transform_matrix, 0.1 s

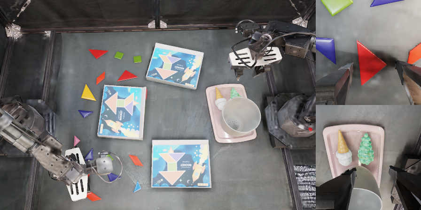R 127 -281 143, -2 -2 -100, 9 -100 2, 45. L -172 267 13, 0 0 -100, -97 -23 0, 62. Camera -279 25 918, 37 -1 -93, -3 -100 0
right matrix: 0.996 0.087 -0.022 0.127 0.086 -0.996 -0.020 -0.281 -0.024 0.018 -1.000 0.143; gripper: 0.045
left matrix: 0.229 -0.973 0.000 -0.172 -0.973 -0.229 0.001 0.267 -0.001 0.000 -1.000 0.013; gripper: 0.062

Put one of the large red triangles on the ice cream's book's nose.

right matrix: 0.996 0.087 -0.024 0.127 0.087 -0.996 -0.021 -0.281 -0.025 0.019 -0.999 0.143
left matrix: 0.229 -0.973 0.004 -0.170 -0.973 -0.229 0.009 0.269 -0.008 -0.006 -1.000 0.011; gripper: 0.053
